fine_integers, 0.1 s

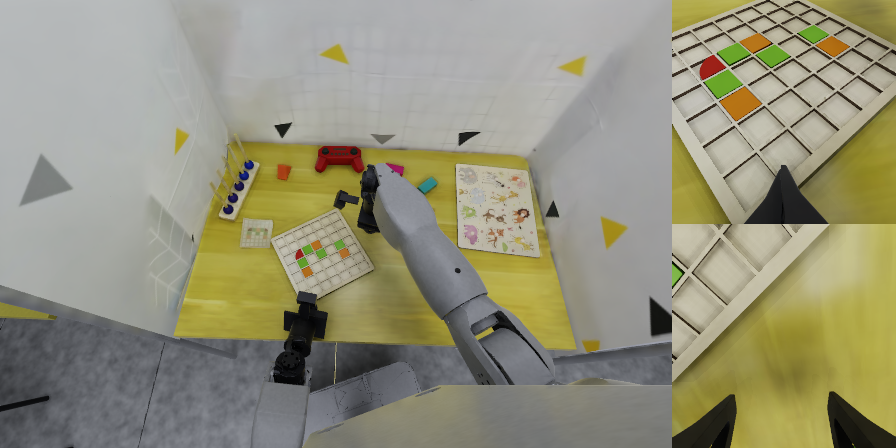R 542 -178 49, 1 0 -100, 84 -54 1, 57. L 390 38 23, 75 -42 -51, -50 -87 -1, 0. Base. Head -17 64. Camera 178 37 886, 42 -13 -90, -31 -95 -1
54188,-17764,4851,27544,15008,64,5664,39047,3806,2258,24476,-6584,13930,0,0,0,0,-3047,11243

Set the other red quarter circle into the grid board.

54328,-20350,4845,27587,14914,70,5773,38770,3867,2086,24698,-6652,13612,0,0,0,5,-3047,11256
